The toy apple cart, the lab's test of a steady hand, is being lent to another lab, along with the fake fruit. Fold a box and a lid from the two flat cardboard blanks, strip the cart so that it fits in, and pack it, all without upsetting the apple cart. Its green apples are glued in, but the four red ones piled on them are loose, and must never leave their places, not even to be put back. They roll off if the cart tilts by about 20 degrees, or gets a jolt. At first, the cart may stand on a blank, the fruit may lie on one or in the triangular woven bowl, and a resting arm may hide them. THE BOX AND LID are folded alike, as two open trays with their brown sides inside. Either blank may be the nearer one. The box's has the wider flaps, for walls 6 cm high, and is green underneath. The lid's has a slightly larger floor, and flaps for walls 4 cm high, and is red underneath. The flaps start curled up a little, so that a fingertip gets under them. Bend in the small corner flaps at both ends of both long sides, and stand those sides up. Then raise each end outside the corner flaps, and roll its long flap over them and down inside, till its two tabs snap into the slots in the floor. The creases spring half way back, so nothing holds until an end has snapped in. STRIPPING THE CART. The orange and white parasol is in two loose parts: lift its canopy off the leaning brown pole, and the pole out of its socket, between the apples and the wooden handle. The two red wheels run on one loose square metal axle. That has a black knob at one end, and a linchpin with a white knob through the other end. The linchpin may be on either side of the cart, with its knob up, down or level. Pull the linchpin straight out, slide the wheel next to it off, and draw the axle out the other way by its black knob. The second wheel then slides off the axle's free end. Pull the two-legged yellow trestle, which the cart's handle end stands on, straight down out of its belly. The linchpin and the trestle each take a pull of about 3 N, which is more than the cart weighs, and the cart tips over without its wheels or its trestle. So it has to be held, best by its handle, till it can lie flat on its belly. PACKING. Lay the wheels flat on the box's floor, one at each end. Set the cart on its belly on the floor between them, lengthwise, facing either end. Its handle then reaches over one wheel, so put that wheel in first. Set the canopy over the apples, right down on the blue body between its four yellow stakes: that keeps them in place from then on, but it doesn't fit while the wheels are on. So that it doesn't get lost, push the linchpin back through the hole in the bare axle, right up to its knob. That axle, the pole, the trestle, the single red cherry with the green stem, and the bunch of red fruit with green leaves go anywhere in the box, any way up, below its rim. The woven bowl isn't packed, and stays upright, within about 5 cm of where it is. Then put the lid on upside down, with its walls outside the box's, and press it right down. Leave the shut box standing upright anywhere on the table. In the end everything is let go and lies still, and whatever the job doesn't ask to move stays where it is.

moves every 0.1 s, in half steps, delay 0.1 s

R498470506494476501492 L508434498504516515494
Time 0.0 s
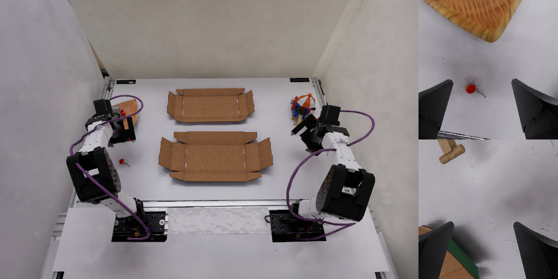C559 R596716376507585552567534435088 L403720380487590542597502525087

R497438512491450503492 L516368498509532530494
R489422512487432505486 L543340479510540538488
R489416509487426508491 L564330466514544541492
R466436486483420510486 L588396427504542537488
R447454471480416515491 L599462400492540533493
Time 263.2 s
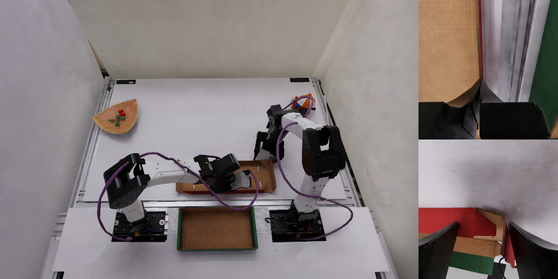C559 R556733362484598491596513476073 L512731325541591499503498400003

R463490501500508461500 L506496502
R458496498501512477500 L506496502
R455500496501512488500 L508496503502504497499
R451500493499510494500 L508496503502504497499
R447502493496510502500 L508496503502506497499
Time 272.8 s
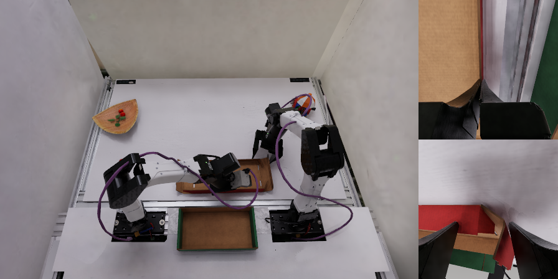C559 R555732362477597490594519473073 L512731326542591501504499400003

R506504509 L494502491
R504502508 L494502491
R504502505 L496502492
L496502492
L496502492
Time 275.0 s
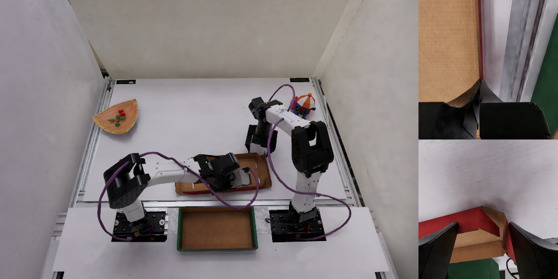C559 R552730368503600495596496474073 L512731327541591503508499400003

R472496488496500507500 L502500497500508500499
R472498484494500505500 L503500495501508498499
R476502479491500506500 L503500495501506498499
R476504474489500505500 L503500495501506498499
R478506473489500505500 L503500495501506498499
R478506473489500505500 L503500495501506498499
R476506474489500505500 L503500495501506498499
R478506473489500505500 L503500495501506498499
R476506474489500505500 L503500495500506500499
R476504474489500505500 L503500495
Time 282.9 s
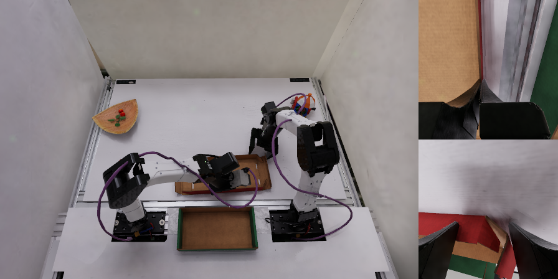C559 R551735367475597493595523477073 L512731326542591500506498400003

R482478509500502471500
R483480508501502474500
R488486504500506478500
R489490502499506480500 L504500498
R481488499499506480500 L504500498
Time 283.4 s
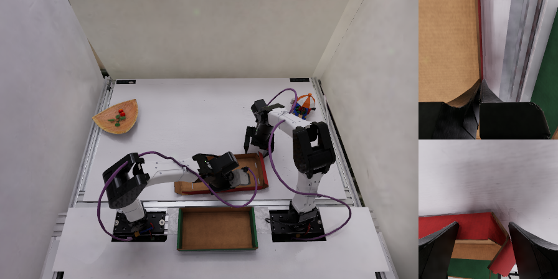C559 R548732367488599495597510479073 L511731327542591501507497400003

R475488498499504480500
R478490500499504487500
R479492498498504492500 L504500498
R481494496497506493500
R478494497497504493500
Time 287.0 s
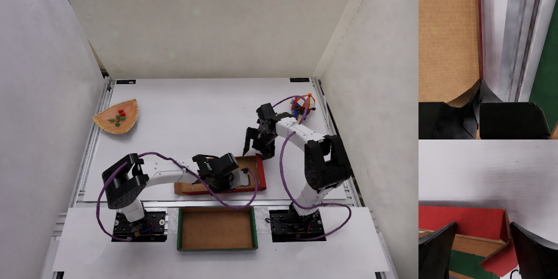C559 R545727363460591509589541482078 L511731326542591501506498400003

R497470505513446616500 L499502504
R500468507515434614500 L498502503
R495470504514432587500 L494502501
R491466506518438563500 L492504497495496504499
R495474504521446536476 L490504490491498506499
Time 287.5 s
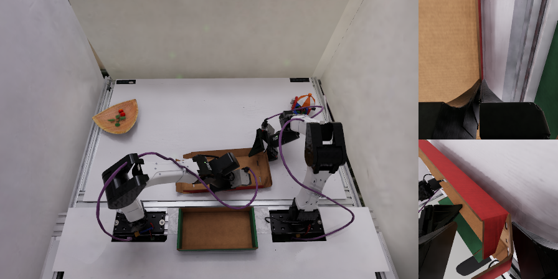C559 R546727361419556484556583501078 L513731328543590506507503400003

R508488506518452517476 L491506489489500505499
R508496503519468494470 L490506483487500505499
R504498501521484473486 L492506480485502504499
R504500505530496441482 L492506480485504504499
R503500514539506418490 L492506480486504503499
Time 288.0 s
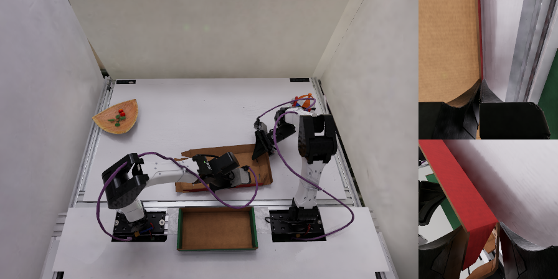C559 R547728359425560472557580520040 L512731329543590508509504400003

R502500526540512416491 L492506480488504504499
R500500529533518426500 L494506481488502504498
R500504522519516450500 L495510479485502504498
R495504514511512473500 L496512478485504504498
R497500515508508488507 L499510480486504503498
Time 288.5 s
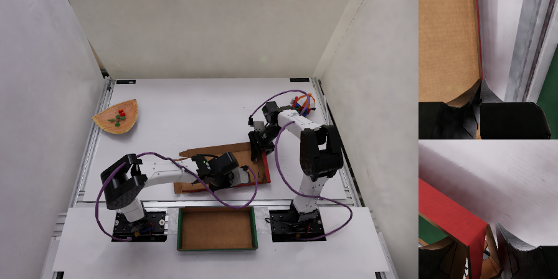C559 R547728360457589486584545529035 L511730329541591508510504401003

R501498520511506495500 L502508482487506501498
R499498519507502500500 L502508482487506501499
R496502517502502501500 L502508482487506501499
R496502517 L502508482487506501499
R496502517 L502508482487506501499
R496502517 L502508482487506501499
R496502517 L502508482488504499499
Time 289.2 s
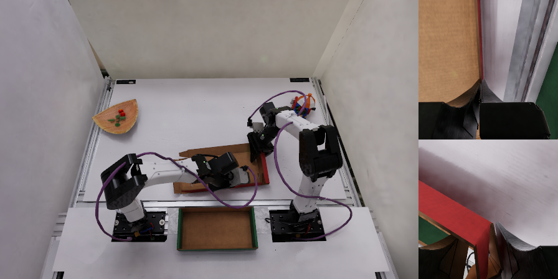C559 R547729359458590485585544527035 L511730329541591507510503401003

R496500517 L501508484490504500499
R496496519506500502500 L501506484490504500499
R496494519508500503500 L501504484493504500499
R496494519508500503500 L501504484493504500499
R496494519508500503500 L501504484493504500499
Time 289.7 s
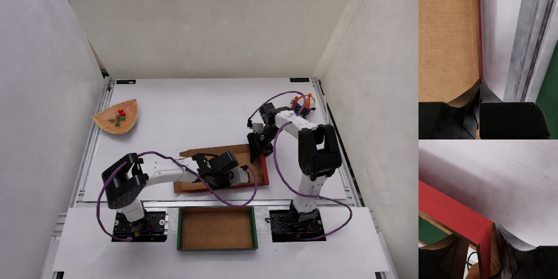C559 R547729359458589484586545526035 L511731329541591506510502400003

R496494519508500503500 L501504484493504500499
R496494519508500503500 L501504484493504500499
R496494519508500503500 L501504484493504500499
R496494519508500503500 L501504484493504500499
R505490513514508490514 L501504484493504500499
R514486507519516476509 L501504484493504500499
R520486506522522471517 L500504486494502501499
R525484502523524470508 L500502490
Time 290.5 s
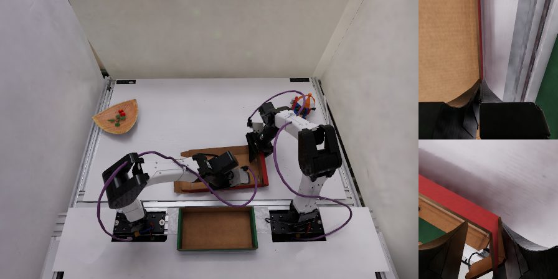C559 R547728360463592488589539525047 L511731328542591504508501400003

R530482501520524467520 L498502492
R537482503514524461514 L497502493
R539486500511522462523 L498500496
R543486498509522462514 L498500496
R538470497509518470509 L497500498
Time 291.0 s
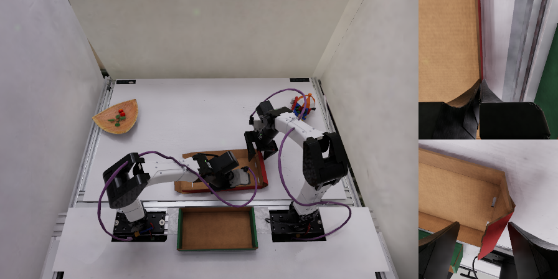C559 R550725360477597498595523519080 L511731328542591502507499400003

R537458499510516475500 L497498498
R530450499510512478500 L497498498
R528446497509512480500 L497498498
R529448493506510480500 L497498498
R528450490505510482500 L497498498
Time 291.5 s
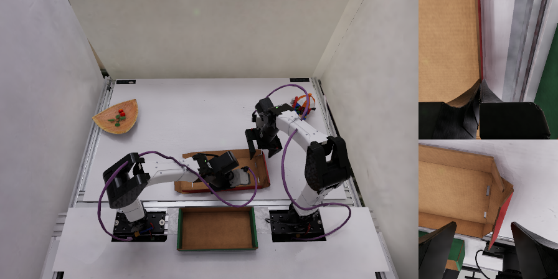C559 R551718359485599501598515515080 L511731328542591502507499400003

R543470486503508499486 L497498498
R557486481501506520486 L497498498
R568496474497504537475 L496500499
R580506467493504546484 L496500502
R576514467491500556477 L495500504
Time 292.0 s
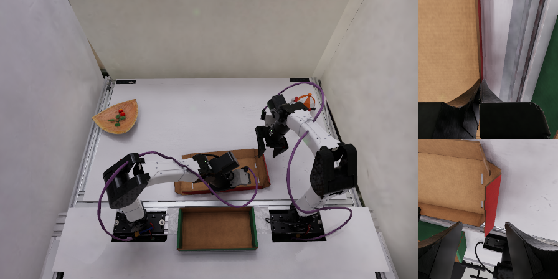C559 R560713358473596501596527508052 L512731327542591502509498400003

R568520464488496564487 L494500505
R554514467492494558491 L494500505
R538512473493492549500 L494498505
R514510473495490533500 L494498505
R499506473495490521500 L494500505
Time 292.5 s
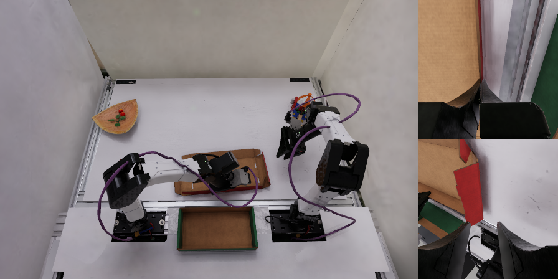C559 R572715356444583500583556506040 L512731327542591501509498400003

R497504476497494512500 L494500505
R499506480496498507500 L494500505
R500510478492500502500 L494500505
R501512477491502499500 L494500505
R501512477491502499500 L494498505
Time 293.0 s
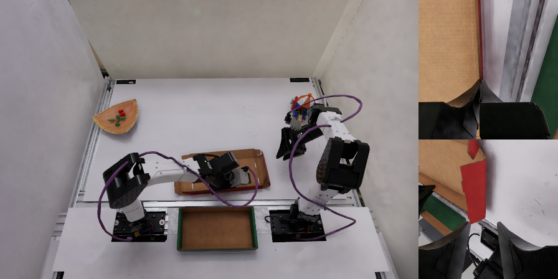C559 R571714356441581500580559509040 L512731327542591501509498400003

R501512477491502499500 L494500505
R501512477491502499500 L494500505
R503512478491502499500 L495500504
R503512478491502499500 L495500504
R504510481491502499500 L495500504
R504508483494502498500 L494500505
R504508483494502498500 L494500505
R504508483494502498500 L494500505
R504508483494502498500 L495500504
R504508483494502498500 L495500504
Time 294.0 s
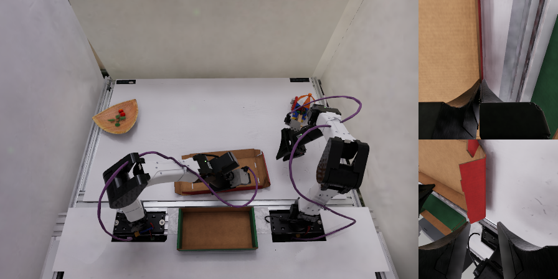C559 R571715355441580498580559508040 L512731327542591501509498400003

R505506486494502498500 L495500504
R506502492 L495500504
R505500496 L495500504
R505500496 L495500504
R507500497 L495500504
R505500496 L495500504
R505500496 L495500504
R505500496 L496500502
R505500496
R507500497
R505500496
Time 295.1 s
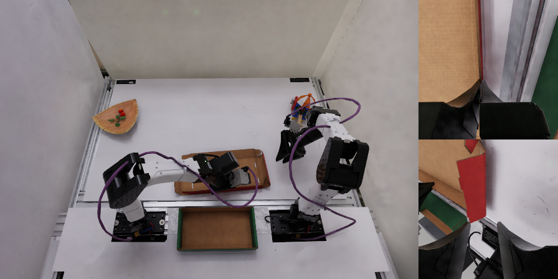C559 R571716353440580497580560507040 L512731327542591502508498400003

R504498498
R504498498
R504498498
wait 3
R499496516495500487506
R494492534491502474506
R485490548485502465510
R476490556483500464506
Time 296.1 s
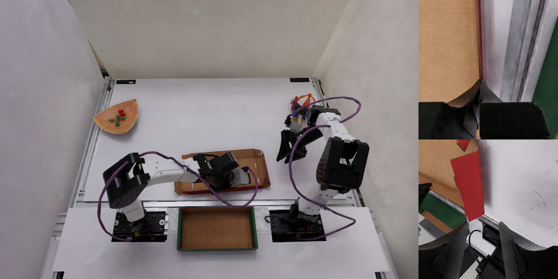C559 R571714356447585495585553504046 L512731327542591502508498400003

R474498552480506465510
R477502545480512462506
R479502546483514462510
R477500548485516461506
R475500551490518462510
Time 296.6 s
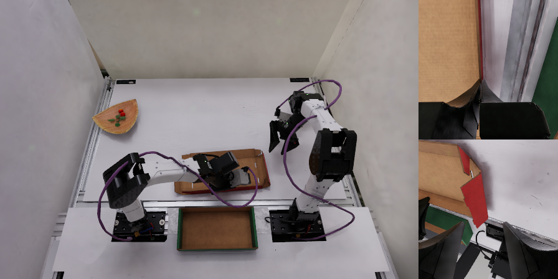C559 R566713364466593487594534497061 L512731327542591502508498400003

R476502549493520461506
R475502548494520459510
R475502548496522459506
R471516560499522458500
R467532570502522458500
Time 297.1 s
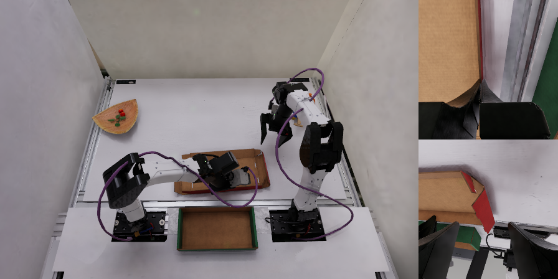C559 R561713372485598486598514486072 L511731327541591502508499400003

R476530556503518468500
R481552545503512478500
R488568533502508487500
R489568534503504492500
R488582528503502495500
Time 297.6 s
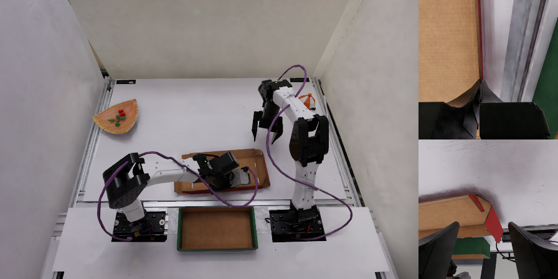C559 R557719378496599486598501480072 L511731327541591502508499400003

R489582519
R491576513503498495500
R490566515505498496500
R490552518507498497500
R492548516505498496500
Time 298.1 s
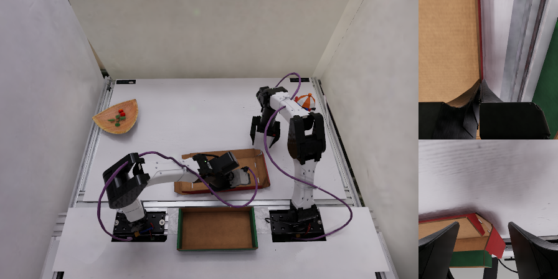C559 R557729378496599485598501479072 L511731327541591502508499400003

R491544513505498496500
R490544510
R493546507
R492542509
R492536509
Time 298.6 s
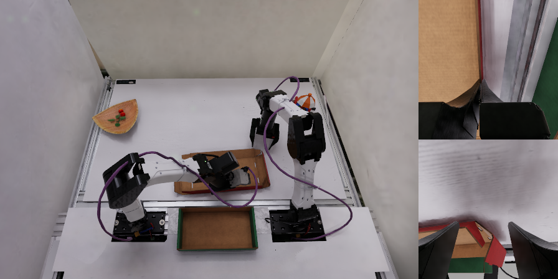C559 R557733379496599486598501478072 L511731327541591502508499400003

R492530509
R493526510
R494524508
R492520504499498497500
R489516502498498499500
R487516501
R488516504
R488516504
R488516504
R488516504
R488516504
R488516504
R489516505
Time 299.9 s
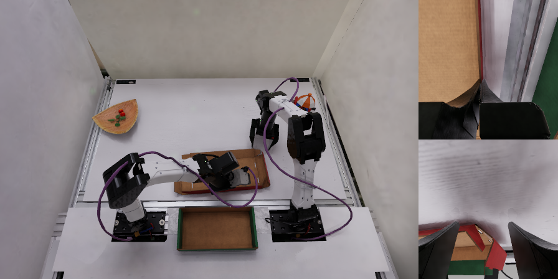C559 R557734379496599486598501478072 L511731327541591502508499400003

R491512506
R494506508
R499500509
R499498509
R499498509
R499500509
R499500509
R499498509
R499498509
R499498509
R499500509
R497488505508500503500
R494478501511500505500
R494480491510500507500
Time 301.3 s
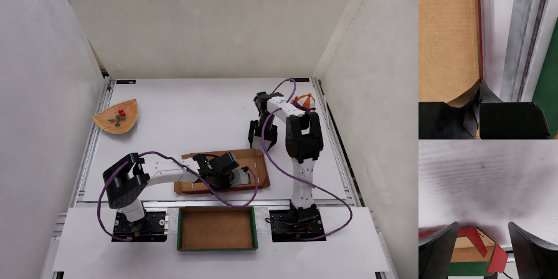C559 R556736378496599485598500479072 L511731327541591502508498400003

R495480479507500507500
R499472480506500519500
R502468482507500529500
R501466474506498538500
R500464468508496542500
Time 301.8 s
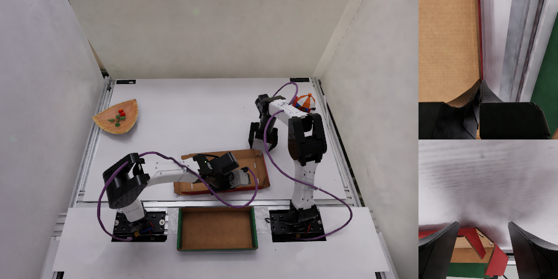C559 R555736375488598487597508478072 L511731326541591501508498400003

R493466464511496534500 L502498504
R485470465513496523500 L503498507
R481474468513498516500 L503498509
R481478470511498512500 L503498509
R485482475505500511500 L505498511
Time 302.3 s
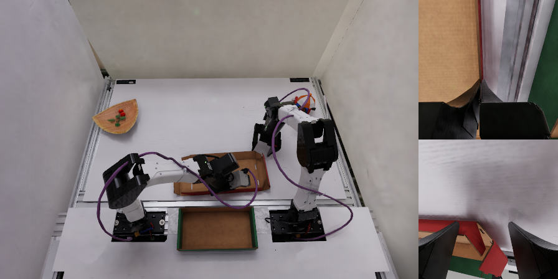C559 R556734371477597495595521477072 L511731325540591500507497400003

R487482479500498510500 L505498511
R486484481497498508500 L505498511
R489484480497498508500 L503498509
R491488477496498507500 L505498511
R492494473491496506500 L505498511
R494498469489496505500 L505498511
R494502467485498504500 L505498511
R494502467485498504500 L505498511
R494502467485498504500 L505498511
R495502468486496503500 L503498509
R495502468486496503500 L503498509
R495500468488496504500 L504498508
R495500468488498504500 L504498508
R495500468488498504500 L503498509
R495500468488498504500 L503498509
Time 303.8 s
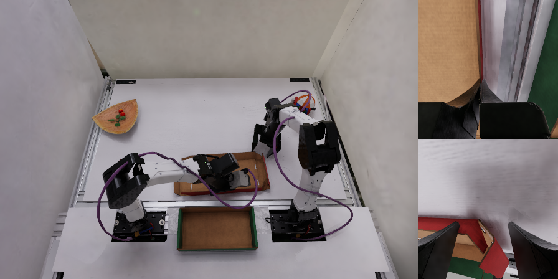C559 R555734371476597496594523476072 L511731325540591500507497400003

R497500469488496504500 L504498508
R497500469489496502500 L504498508
R497500472489496502500 L504498508
R499500473490496500500 L503498509
R499500473490496500500 L504498508
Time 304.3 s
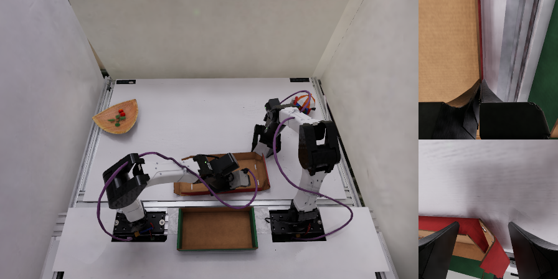C559 R555734371475597495594523476072 L511731325540591500507497400003

R499500473490496500500 L504498508
R499500473490496500500 L504498508
R499500473490496500500 L504498508
R498500474490496500500 L504498508
R500500476490496500500 L503498509
R501500477491498499500 L504498508
R502502479491498499500 L504498508
R502502482494498498500 L504498508
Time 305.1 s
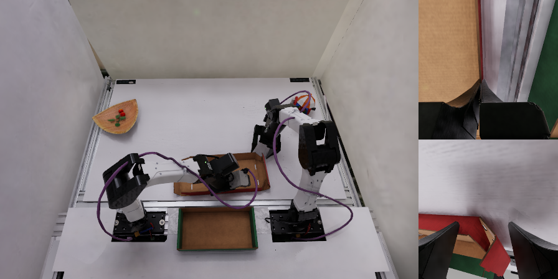C559 R554734369474596493594524476072 L511731325540591500507497400003

R503502485494498498500 L504498508
R503500495 L504500508
R503500502 L504498508
R504500505 L504498508
R503500507 L504498508
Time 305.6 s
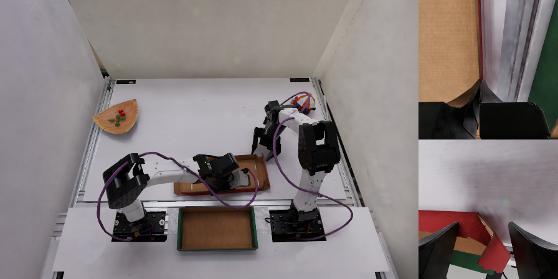C559 R554734367474596490594523475072 L511731325540591500507497400003

R503500507 L504498508
R503500507 L504498508
R503500507 L504498508
R503500507 L504498508
R503500507 L504498508
R503500507 L504498508
R503500507 L504498508
R503500507 L504498505
R497492512511498495500 L499502502500500500499
R489486517517498492500 L495502497498500503499
R481486514517498490500 L495502497
R473484508516500491500 L495502497
R471482507509504487500 L495502497
R471480507504506483500 L493502496
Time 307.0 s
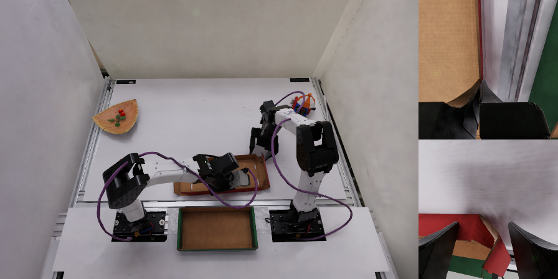C559 R552734367481598493596517480072 L511731326540591500507497400003

R469476506505508479500 L498502496499500502499
R466472504505508475500 L501500498500502500499
R464478500504508476500
R462484496504510481500 L502500497
R459486496504510493500 L502500497
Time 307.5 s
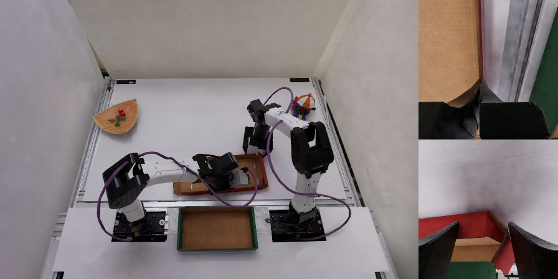C559 R547732367498600497598502482072 L511731326540592501509497400003

R456486497506512502500 L502500497
R454484493506510509500 L502500497
R452480492505510513500 L502500497
R455480491504508515500 L502500497
R460480492504506515500 L502500497
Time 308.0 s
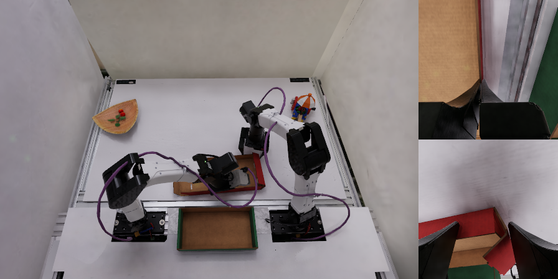C559 R545732367503600499598497480072 L511731326540592501509497400003

R464480492503506517500 L502500497
R466480494503506517500 L502500497
R466480494503506517500 L502500497
R466484489500506517500 L502500497
R467488485496506517500 L502500497
R466492479494506515500 L502500497
R465496476492506516500
R465496476492506516500
R467496478492504516500
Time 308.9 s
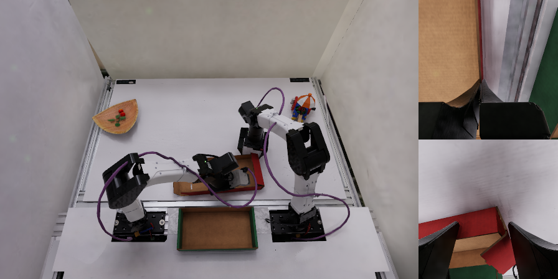C559 R544732367503600500598497479072 L511731326540592501508497400003

R467494478492504516500
R467494478492504516500
R467496478492504516500
R467496478492504516500
R467496478492504516500
R467494478492504516500
R467494478492504516500
R469496479492504516500
R470494480493504514500
R470494480493504514500
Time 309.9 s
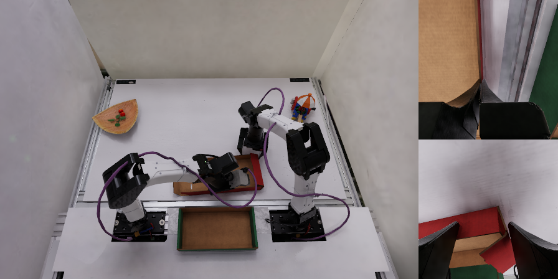C559 R544732366502600499598498478072 L510731326540592501508497400003

R470494480493502514500
R472494481493502514500
R472494481493502514500
R472494481493502514500
R472494481493502514500
R472494481493502514500
R472494481493502514500
R474494482494502513500
